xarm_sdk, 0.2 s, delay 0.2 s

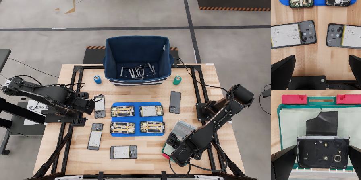R -224 -234 87, -12 5 -99, 48 88 -1, 66. L -42 285 171, 0 -16 -99, -100 0 0, 69. Camera -254 8 928, 42 1 -91, 0 -100 -1
right.set_servo_cartesian([-223.7, -234.1, 87.4, -179.5, -7.4, 151.0])
right.set_gripper_position(704)
left.set_servo_cartesian([-41.6, 284.8, 171.2, 179.8, -9.2, -90.0])
left.set_gripper_position(734)

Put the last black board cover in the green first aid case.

right.set_servo_cartesian([-223.1, -234.9, 52.2, -179.5, -7.5, 151.2])
right.set_gripper_position(639)
left.set_servo_cartesian([-41.6, 284.7, 171.2, 179.8, -9.2, -90.0])
left.set_gripper_position(732)
